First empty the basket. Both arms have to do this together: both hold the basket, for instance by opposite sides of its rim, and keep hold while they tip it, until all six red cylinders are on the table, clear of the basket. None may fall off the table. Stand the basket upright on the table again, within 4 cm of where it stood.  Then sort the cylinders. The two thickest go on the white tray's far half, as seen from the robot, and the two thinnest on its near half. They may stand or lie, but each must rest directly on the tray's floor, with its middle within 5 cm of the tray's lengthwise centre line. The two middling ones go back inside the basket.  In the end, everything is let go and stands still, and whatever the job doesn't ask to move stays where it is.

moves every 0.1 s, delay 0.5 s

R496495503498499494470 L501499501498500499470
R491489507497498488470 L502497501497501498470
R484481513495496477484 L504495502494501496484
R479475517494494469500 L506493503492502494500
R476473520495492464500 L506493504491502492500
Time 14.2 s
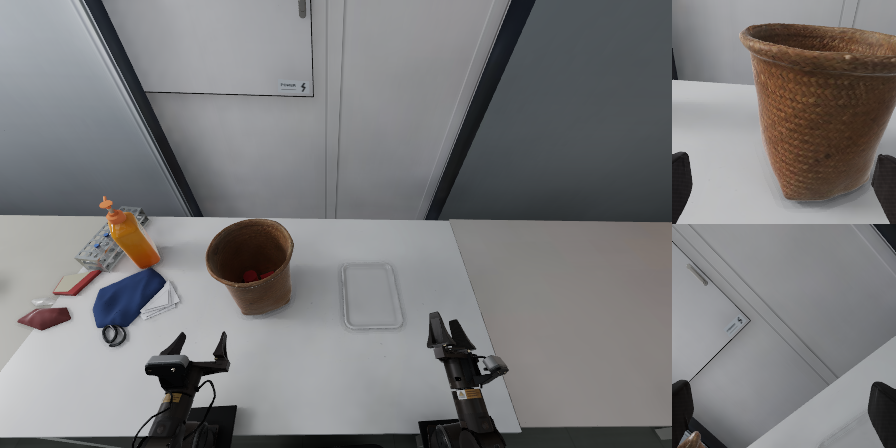C547 R569654319492486599570570516100 L424672315499515599600495502100

R475475522495492462500 L506494504490501491500
R474477523496491462500 L505494505490500492500
R474479523496490462500 L504494505490500493500
R473481523497490462500 L503494506490499494500
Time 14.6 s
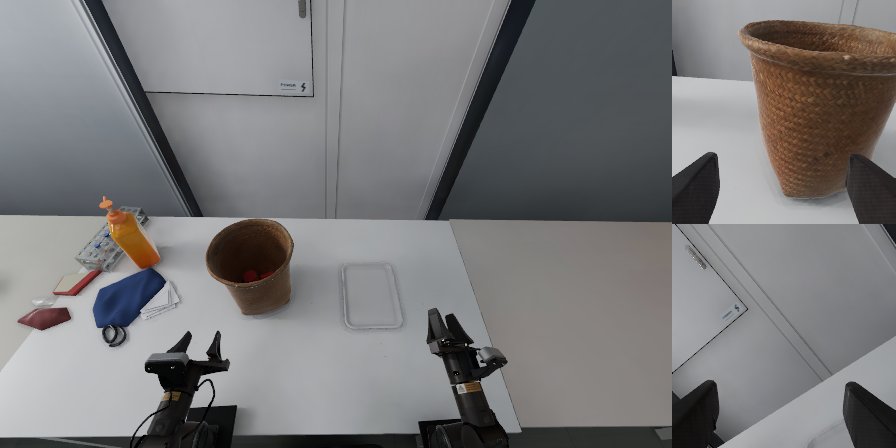C547 R566650321488491599578561515071 L425671315500519598600495501071

R473482524498489462500 L502494506490498493500
R473484524499489462500 L502494506491498493500
R472486524500488463500 L501494507491497494500
R471488524501487463500 L501494507491497494500
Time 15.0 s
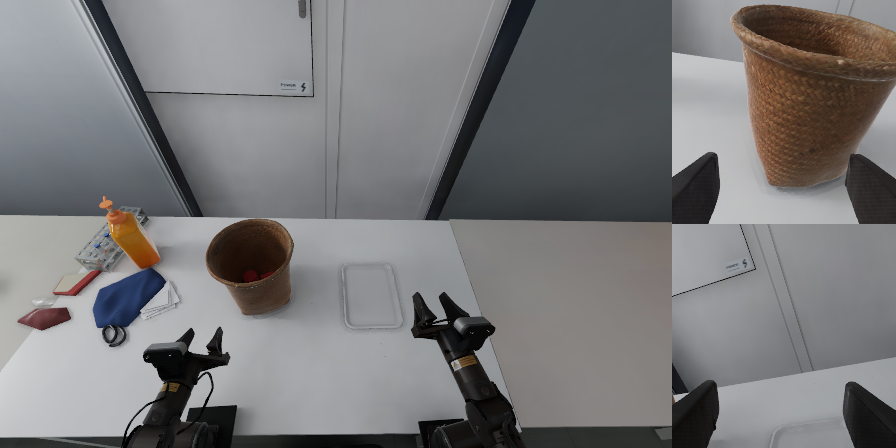C547 R557642328477503597594527521071 L426668316502529596599487501071

R471489524502487464500 L500494508491496494500
R469491524502486464500 L500493508492495494500
R468492523502486466500 L499493509492494494500
R467495523503485466500 L499494509492493495500
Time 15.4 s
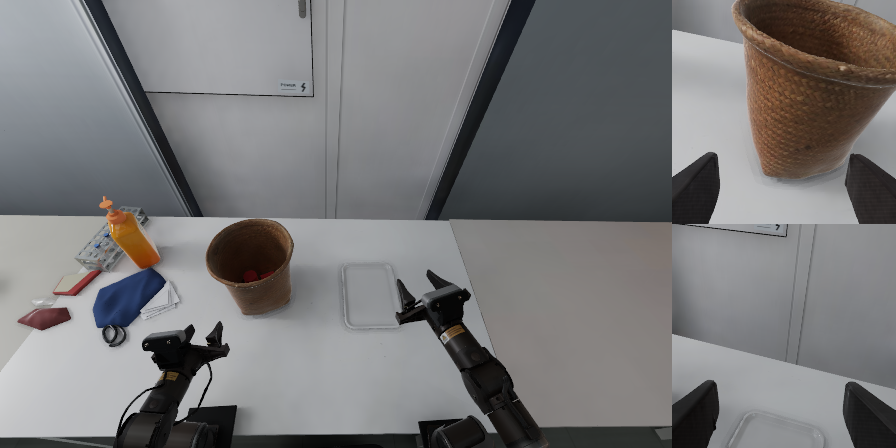C547 R548636336469517594594488533071 L427666318502538593598482505071

R467497522503485465500 L498494510492493496500
R466498521504484465500 L497493510493492497500
R466499520505484466500 L496493511494492498500
R466501519505483466500 L496493511494492497500
